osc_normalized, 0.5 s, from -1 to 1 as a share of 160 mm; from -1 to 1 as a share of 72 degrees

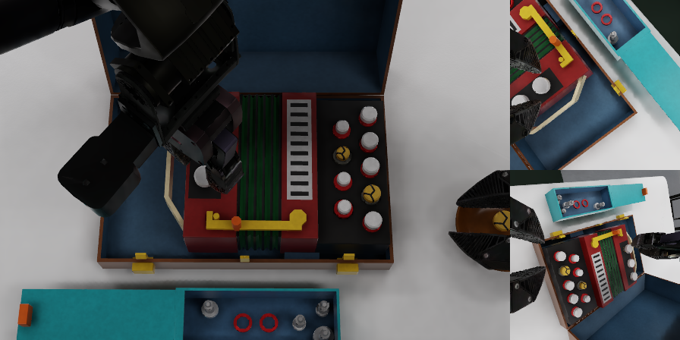R 383 -188 153, 22 70 -69, 96 -29 0, 29. L 448 74 112, 0 0 -100, 60 80 0, 34. Camera 159 0 861, 36 2 -93, 3 -100 -1

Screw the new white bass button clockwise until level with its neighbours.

[0.000, 0.000, 0.000, 0.000, 0.000, 0.000, 0.37, 0.002, -0.002, -0.074, 0.000, 0.000, 0.000, 0.24]
